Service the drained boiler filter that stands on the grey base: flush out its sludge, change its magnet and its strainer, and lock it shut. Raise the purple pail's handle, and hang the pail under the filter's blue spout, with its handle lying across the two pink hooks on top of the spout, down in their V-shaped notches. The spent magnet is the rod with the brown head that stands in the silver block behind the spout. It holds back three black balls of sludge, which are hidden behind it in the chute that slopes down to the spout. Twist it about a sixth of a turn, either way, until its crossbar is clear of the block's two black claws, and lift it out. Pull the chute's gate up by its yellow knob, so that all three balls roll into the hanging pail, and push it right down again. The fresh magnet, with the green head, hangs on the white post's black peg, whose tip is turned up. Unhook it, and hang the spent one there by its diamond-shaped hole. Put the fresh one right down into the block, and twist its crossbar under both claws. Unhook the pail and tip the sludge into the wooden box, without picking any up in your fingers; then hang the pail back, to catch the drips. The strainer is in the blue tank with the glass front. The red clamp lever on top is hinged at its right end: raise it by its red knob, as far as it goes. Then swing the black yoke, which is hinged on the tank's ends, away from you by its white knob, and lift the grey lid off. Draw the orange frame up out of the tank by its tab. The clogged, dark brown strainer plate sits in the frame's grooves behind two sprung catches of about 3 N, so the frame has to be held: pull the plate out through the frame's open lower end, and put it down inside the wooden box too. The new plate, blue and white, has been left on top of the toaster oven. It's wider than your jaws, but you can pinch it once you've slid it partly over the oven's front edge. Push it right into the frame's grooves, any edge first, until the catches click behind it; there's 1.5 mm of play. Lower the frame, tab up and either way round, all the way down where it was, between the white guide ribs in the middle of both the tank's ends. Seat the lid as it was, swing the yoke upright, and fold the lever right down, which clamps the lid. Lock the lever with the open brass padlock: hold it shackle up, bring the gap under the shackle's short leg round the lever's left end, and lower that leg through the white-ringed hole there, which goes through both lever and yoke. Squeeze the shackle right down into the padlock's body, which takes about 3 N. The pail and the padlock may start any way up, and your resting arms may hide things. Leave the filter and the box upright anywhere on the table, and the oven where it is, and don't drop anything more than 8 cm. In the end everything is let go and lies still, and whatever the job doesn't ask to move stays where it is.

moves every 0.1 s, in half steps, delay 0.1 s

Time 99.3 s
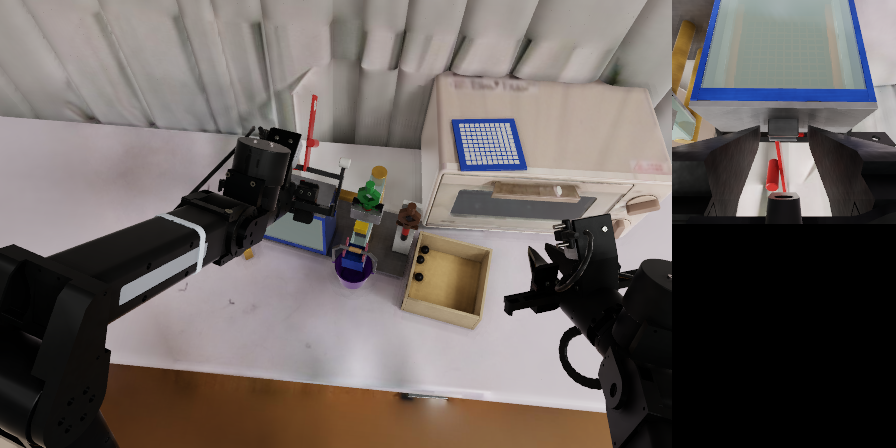C561 R563643321483550585402500480022 L482666360523571567405501531033

L502502502500500500474
L500502500500500500478
L500502500500500502477
L500500500500500502477
L500488500
L500474500
L500464500
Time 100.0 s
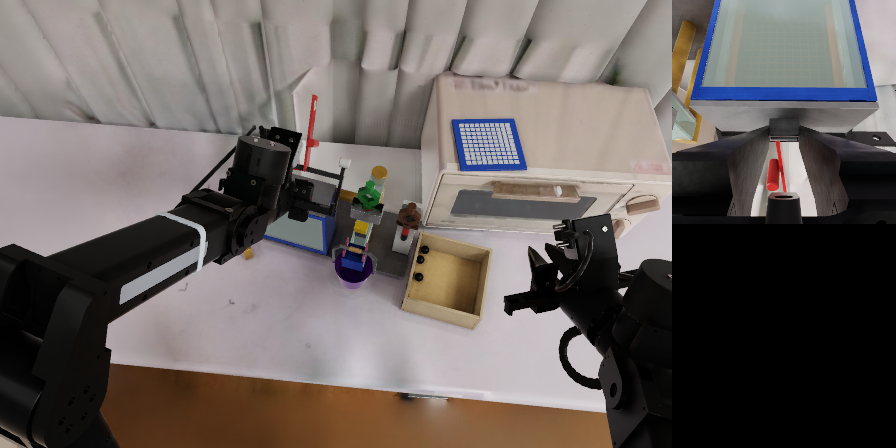C561 R563643321483550585402500480022 L482665360522572566405501531023

L500458500
L458472498
L416486497498500502490
L386494500496502504490
L384498500496504504490
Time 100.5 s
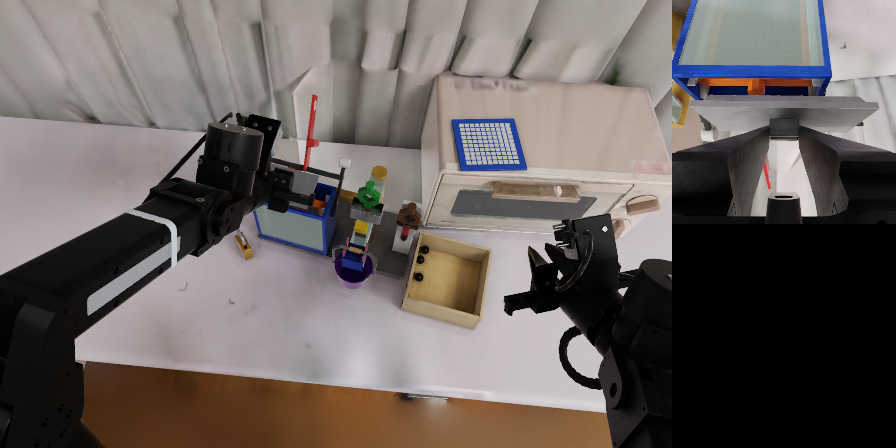C561 R563643321483550585402500480022 L469660361520572566404500530023

L392500500500508502490
L392502504502508502490
L408510511508508502490
L425514518512508499490
L449548523512508497490
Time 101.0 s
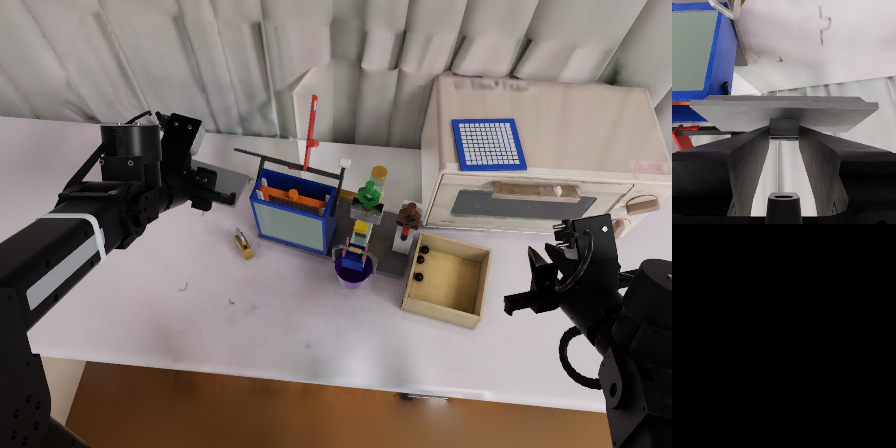C561 R563643321483550585402500480022 L446662363521571567405498532023

L461572526510504497490
L477594523504502496490
L485596523500500496490
L493596520498498496490
L497596518498496496490
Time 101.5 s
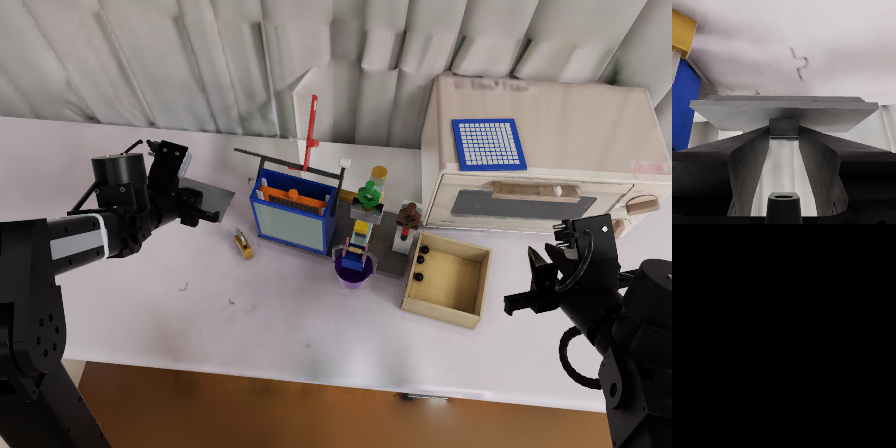C561 R563643321483550585402500480022 L438686367522571567405500532023

L499572514
L499552510
L498528508
L500520504
L500508502
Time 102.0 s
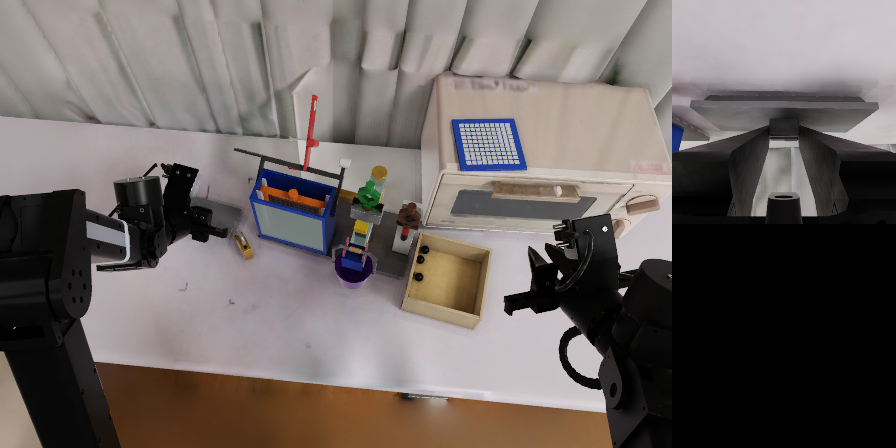C561 R563643321483550585402500480022 L438699369522571567405501531023

hold
hold
hold
L500502498498500500517
L500502498498500500517
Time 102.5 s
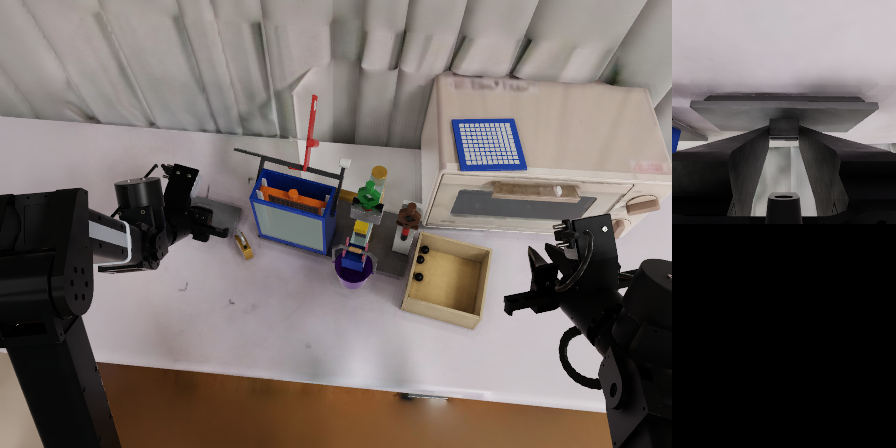C561 R563643321483550585402500480022 L438699370522570568405500531024

L500502496498500500515
hold
hold
hold
hold
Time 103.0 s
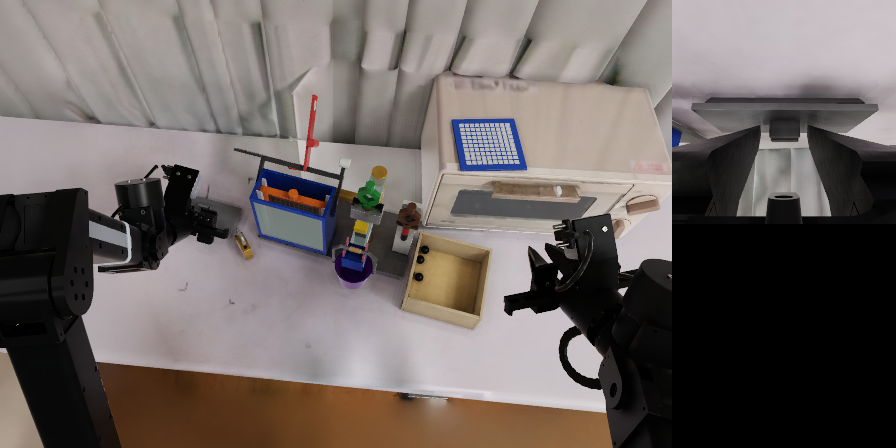C561 R563643321483550585402500480022 L438700369522571567405501531039

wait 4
L495482484500500500491
L490466468500500500491
L506454460498506508494
L528456456497512514500
L549448445495516518500
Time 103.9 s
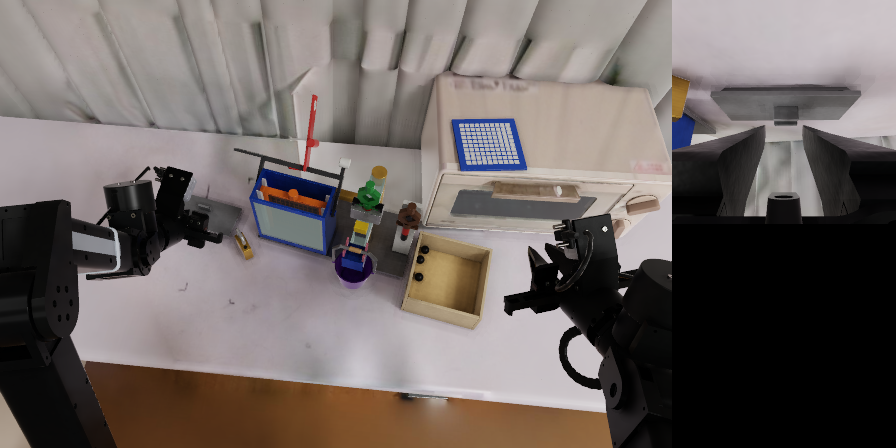C561 R563643321483550585402500480022 L437693363521572566405498532031

L555440437493516520500
L555426441491508515500
L553422447488500507500
L550416459484486495500
L548414469483478487500
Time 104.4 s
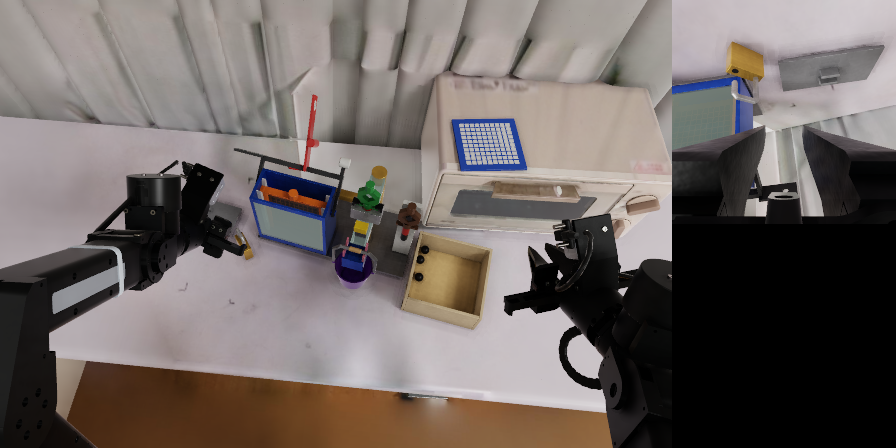C561 R563643321483550585402500480022 L451674350518578560408491538031

L563430488481478485500
L580452502481482487500
L595484517480490495500
L598504527482494501500
L590520529484500505500
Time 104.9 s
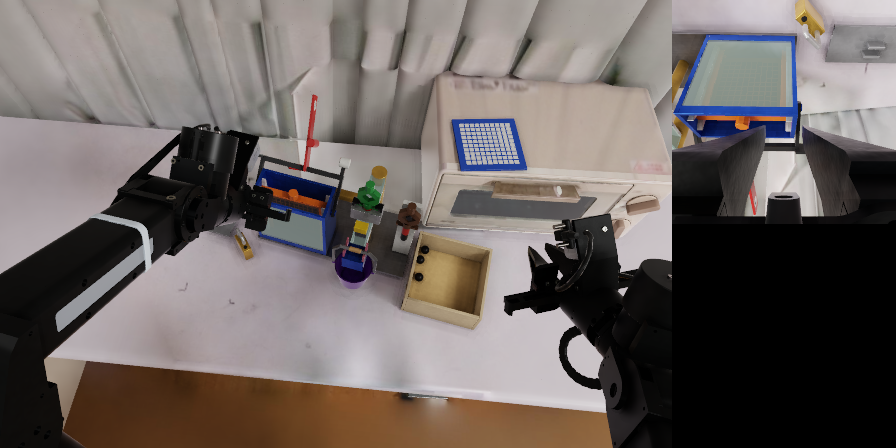C561 R563643321483550585402500480022 L471663353517584552405501530031

L580524530488502505500
L543516518492500502500
L514506505
hold
L498498504
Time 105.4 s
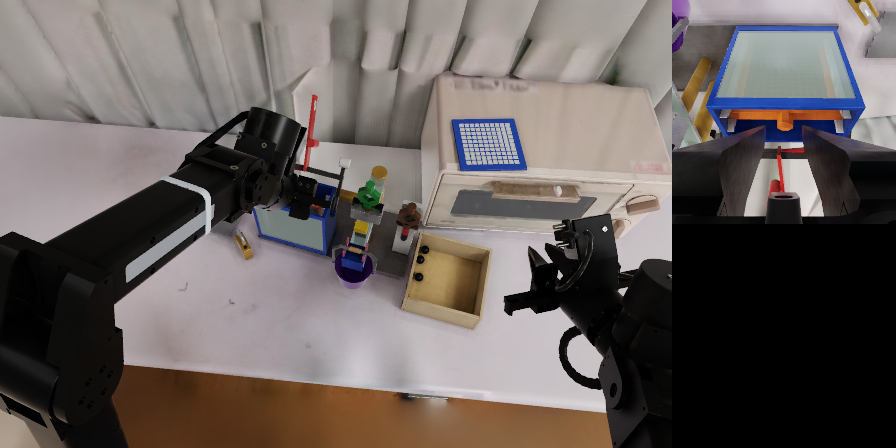C561 R563643321483550585402500480022 L481666356517587547405501531031

hold
hold
hold
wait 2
L502514508
L505526514502502500500
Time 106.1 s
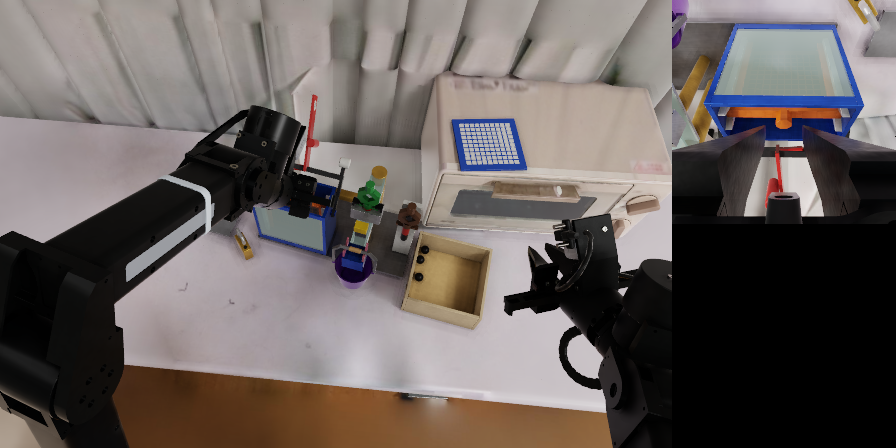C561 R563643321483550585402500480022 L481666357516587547405501530031

L505530518
L507526518
L507514512
L504502506
L502504500
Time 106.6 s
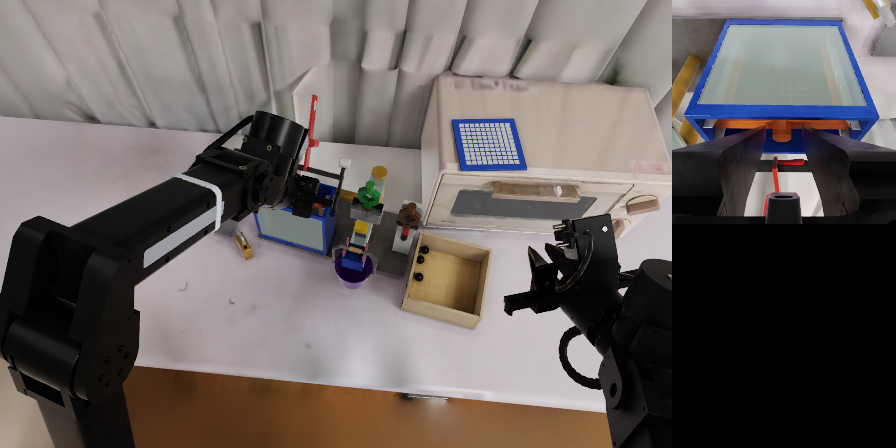C561 R563643321483550585402500480022 L482671360516586548405501530031

L502504498
L502504498500502500469
L502504498500502500469
L502504498500502500482
L498504498500500502487
